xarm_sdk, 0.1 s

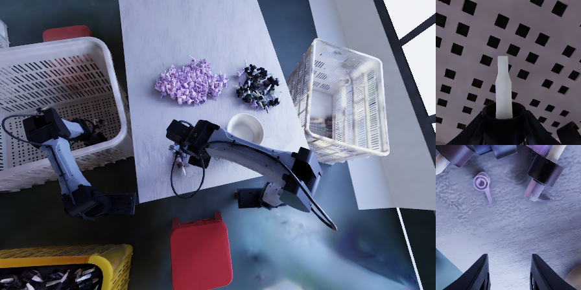R 164 -52 509, 3 -7 -100, 95 -30 5, 33. L 332 524 55, 2 1 -100, 67 -75 1, 29. Camera 29 -15 1157, 26 -15 -95, -4 -99 14
right.set_servo_cartesian([163.9, -52.4, 509.0, 177.2, 3.3, 72.2])
right.set_gripper_position(282)
left.set_servo_cartesian([332.0, 523.6, 54.6, 179.5, -1.2, 41.8])
left.set_gripper_position(251)

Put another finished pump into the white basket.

right.set_servo_cartesian([154.6, -10.7, 502.1, 178.1, 0.4, 75.2])
right.set_gripper_position(276)
left.set_servo_cartesian([319.5, 515.8, 43.2, 180.2, 0.8, 41.8])
left.set_gripper_position(162)
